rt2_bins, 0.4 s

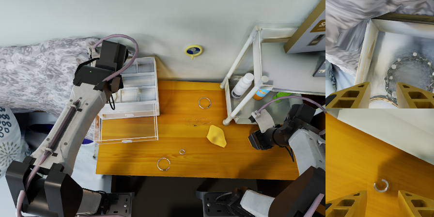R 231 -341 36, 21 10 -97, 41 -91 -1, 32. L 399 215 188, 48 38 -79, 31 -92 -25, 26. Camera 68 13 807, 34 0 -94, -1 -100 0

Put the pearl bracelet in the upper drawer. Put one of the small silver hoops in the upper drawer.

0 128 128 129 128 128 128 172 128 128 128 128 128 128 186
